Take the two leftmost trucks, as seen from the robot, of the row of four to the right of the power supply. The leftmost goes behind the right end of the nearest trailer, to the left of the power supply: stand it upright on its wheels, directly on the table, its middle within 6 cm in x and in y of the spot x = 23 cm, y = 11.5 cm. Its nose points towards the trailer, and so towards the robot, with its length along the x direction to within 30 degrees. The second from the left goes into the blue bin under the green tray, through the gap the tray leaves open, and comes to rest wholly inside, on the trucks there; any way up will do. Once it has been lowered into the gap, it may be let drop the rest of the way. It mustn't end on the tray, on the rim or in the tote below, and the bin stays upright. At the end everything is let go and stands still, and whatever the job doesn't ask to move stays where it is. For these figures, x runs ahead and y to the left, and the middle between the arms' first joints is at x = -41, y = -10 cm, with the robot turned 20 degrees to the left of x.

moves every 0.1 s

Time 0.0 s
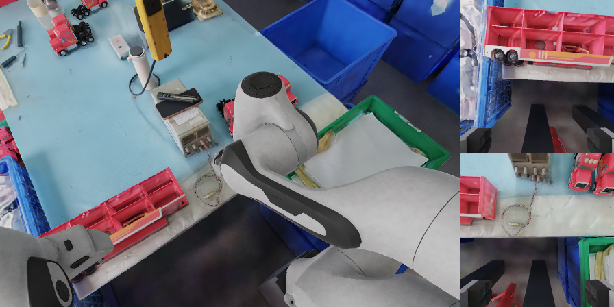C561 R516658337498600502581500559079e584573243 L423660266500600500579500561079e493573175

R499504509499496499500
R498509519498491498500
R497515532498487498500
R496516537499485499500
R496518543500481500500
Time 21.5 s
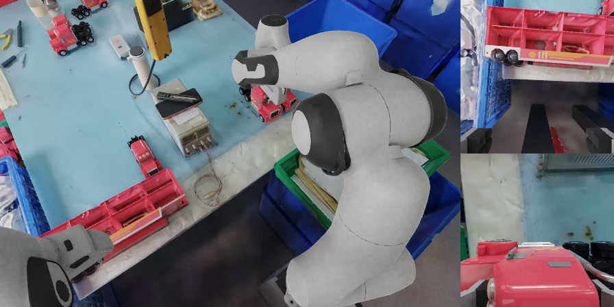C561 R535687415500600499449501586068e556581313 L423660266500600500579500561078e493573175

R541487448500507500500
R544490452501509500500
R549495458501513500500
R551499461501515500500
R554503464501516500500
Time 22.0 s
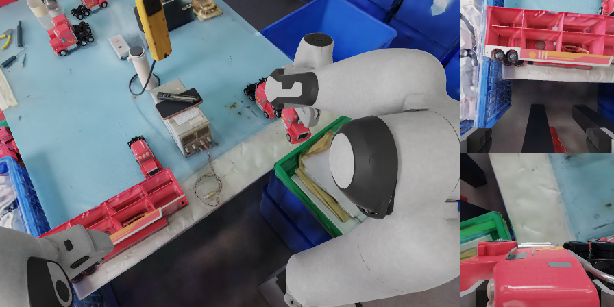C561 R561684393500600499470501595068e564571293 L423660266500600500579500561078e493573175

R554503464501516500500
R553502465501516500500
R553503464501517500500
R554503465501517500500
R554503465501516500500
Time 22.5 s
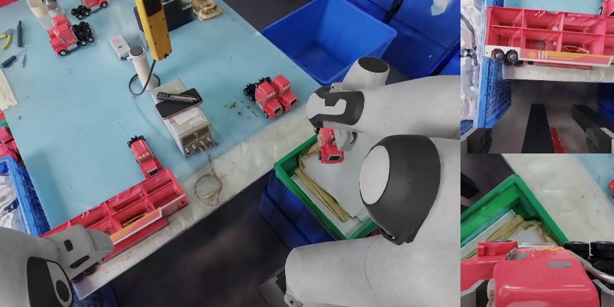C561 R591686375500600499502501600068e570568280 L423660266500600500579500561078e493573175

R554502465500516500500
R553503465500517500500
R553503465501517500500
R553503465501516500500
R553503465501516500500
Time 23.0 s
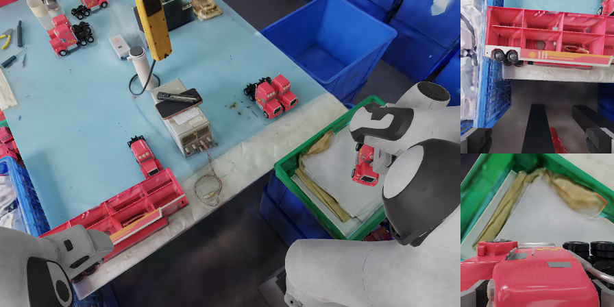C561 R621688357500600500534500594068e575567274 L423660266500600500579500561078e493573175

R553503466500517500500
R554504467500517500500
R555505467500516500500
R553504469500515500500
R549503470501515500500
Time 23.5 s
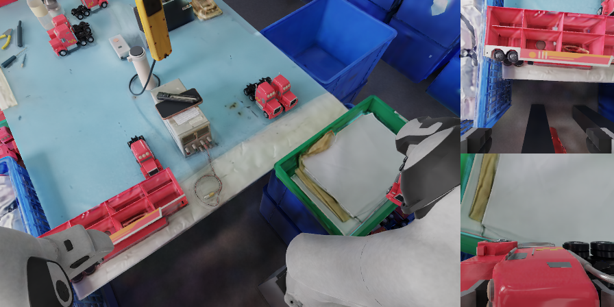C561 R650690339500600499561501579068e580568276 L423660266500600500579500561078e493573175

R543502474501514500500
R539503477501512500500
R533503481500510500500
R529502484500508500500
R522501488500506500500
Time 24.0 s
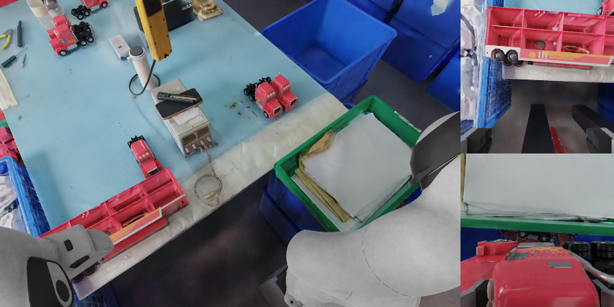C561 R668692328501600499576500565068e585570282 L423660266500600500579500561078e493573175

R518500490501505501500
R509500495501503501500
R502500499
R498499502
hold
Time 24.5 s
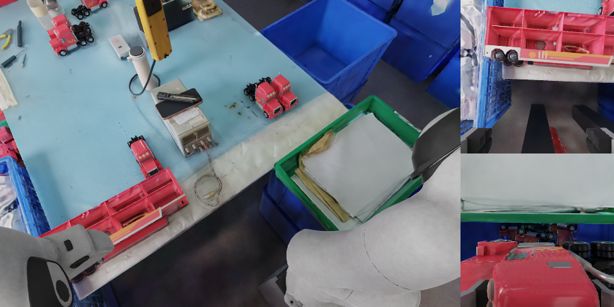C561 R672692326500600499578501563068e586571284 L423660266500600500579500561078e493573175

hold
hold
hold
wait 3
R501511498
R502522496
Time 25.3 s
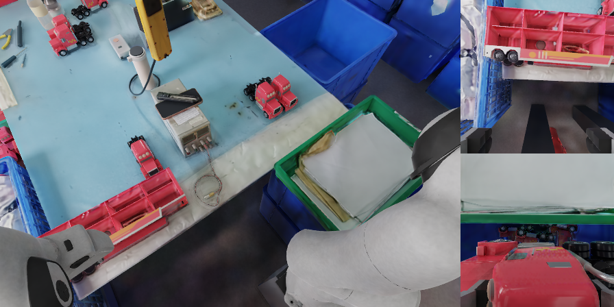C561 R671694325499600500578500562068e587572286 L423660266500600500579500561078e493573175

R503537496500501499500
R503543499
R502547501
R502548501
R502548501
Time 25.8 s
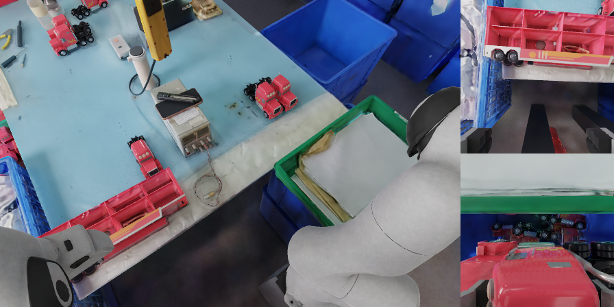C561 R672717324500600500579500562068e597581302 L423660266500600500579500561078e493573175

R502549502
R502547501
R502545501
R502537501
R502531502
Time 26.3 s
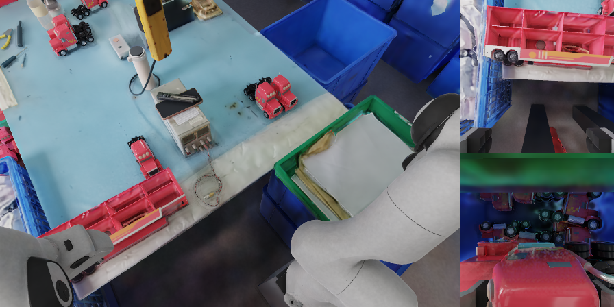C561 R672739324500600500579500562068e610595311 L423660266500600500579500561078e493573175

R501523502
R500519501
R500510500
R501504500
hold
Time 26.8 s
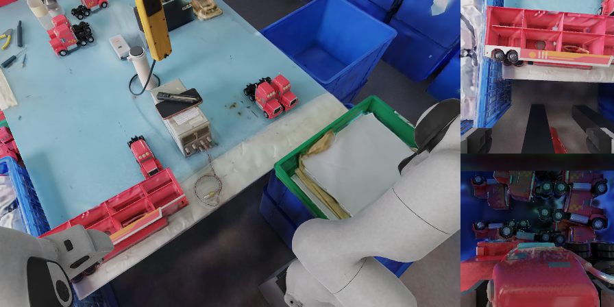C561 R672745324500600500579500562068e614600313 L423660266500600500579500561078e493573175

hold
hold
R499501501500500501514
R499501500500500500511
R500500500500500500509
hold
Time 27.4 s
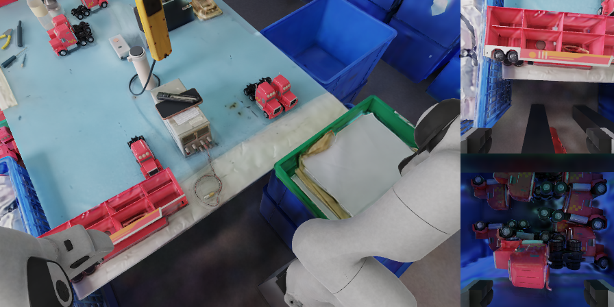C561 R672745324500600500579500562077e614599313 L423660266500600500579500561078e493573175

hold
hold
R500489500
R500478500
R499462500
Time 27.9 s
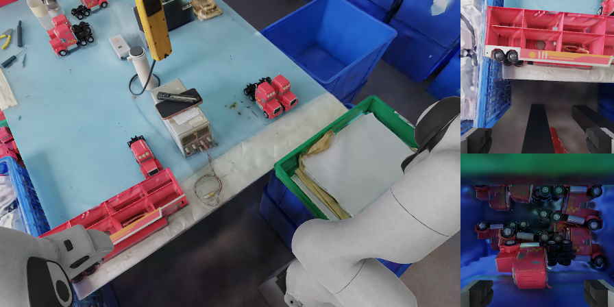C561 R673739325500600501579500562077e611595311 L423660266500600500579500561078e493573175

R498456500
R497451499
R498450499
R498454499
R499460499
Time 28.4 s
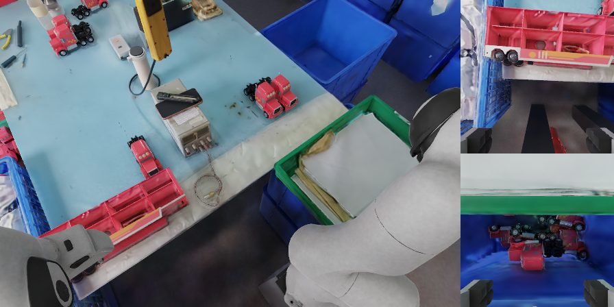C561 R672715325500600501579499562077e597580301 L423660266500600500579500561078e493573175

R499470498
R499475499
R499487499
R499496499
R499502499
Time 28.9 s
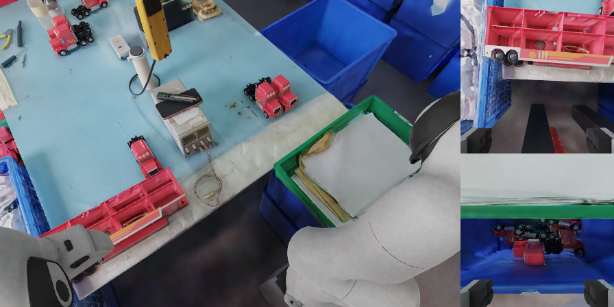C561 R672706325500600500579500562077e592576295 L423660266500600500579500561078e493573175

hold
hold
hold
hold
hold
hold
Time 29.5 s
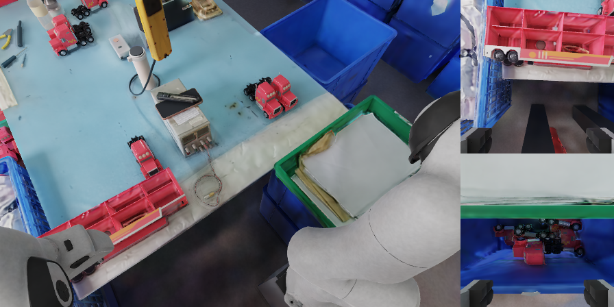C561 R672706325500600500579500562077e592576295 L423660266500600500579500561078e493573175

hold
hold
hold
hold
hold
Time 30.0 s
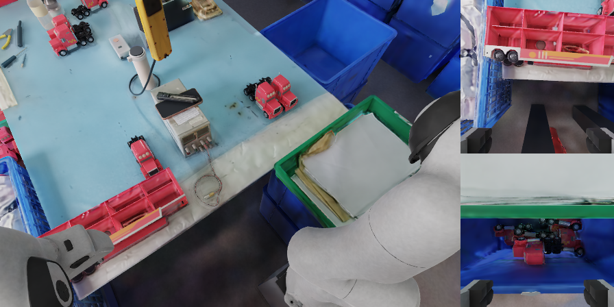C561 R672706325500600500579500562077e592576295 L423660266500600500579500561078e493573175

hold
hold
hold
hold
hold
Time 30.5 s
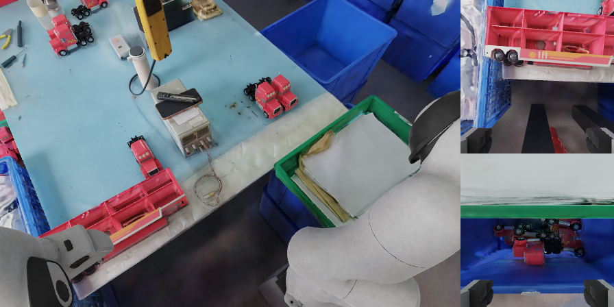C561 R672706325500600500579500562077e592576295 L423660266500600500579500561078e493573175

done
